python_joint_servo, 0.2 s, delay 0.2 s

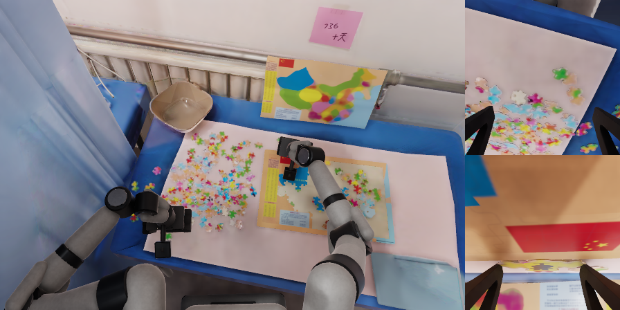R joints -32 24 -26 -70 -111 -38 -38, 624 -247 15, 57 -16 -81, 27 96 -1, 70. L joints -4 74 -7 -141 -23 -51 -91, 306 178 109, -2 -2 -100, 0 100 -2, 89. Camera -3 6 1101, 49 -2 -87, -4 -100 0
right.servo_j([-0.551, 0.424, -0.455, -1.229, -1.943, -0.668, -0.657])
right.gripper.move(0.070)
left.servo_j([-0.072, 1.284, -0.130, -2.456, -0.405, -0.883, -1.595])
left.gripper.move(0.089)

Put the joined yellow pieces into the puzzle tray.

right.servo_j([-0.543, 0.512, -0.454, -1.376, -1.843, -0.697, -0.740])
right.gripper.move(0.065)
